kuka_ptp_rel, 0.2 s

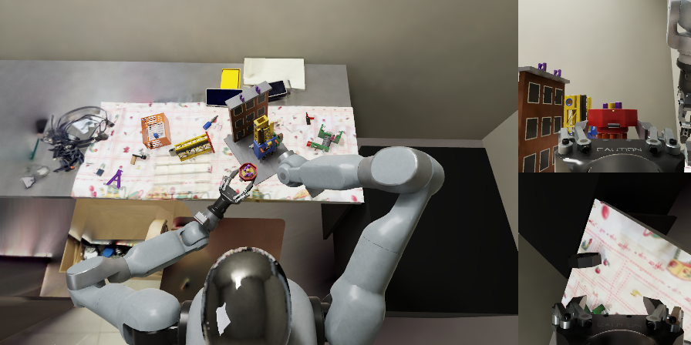R joints 64 67 -117 107 -32 30 -58, 519 -260 122, 39 -44 -81, -32 77 -56, 81. L joints 27 -40 49 -100 -40 -39 -18, 498 13 154, 72 -65 23, -67 -74 -1, 65. Camera -1 -19 1221, 43 -1 -90, -2 -100 0

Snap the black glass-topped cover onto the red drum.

R: PTP_REL {A1 -1.08, A2 0.99, A3 -2.09, A4 -1.65, A5 -1.38, A6 0.44, A7 0.73}
R: GRIP(82.2)
L: GRIP(23.5)
